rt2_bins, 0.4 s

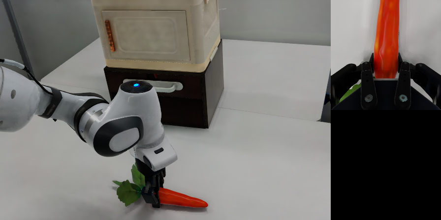R 594 -155 15, 0 0 -100, -95 -31 0, 43. Camera 59 -615 751, 67 50 -55, 52 -84 -12

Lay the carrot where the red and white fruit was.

0 128 129 152 128 127 154 246
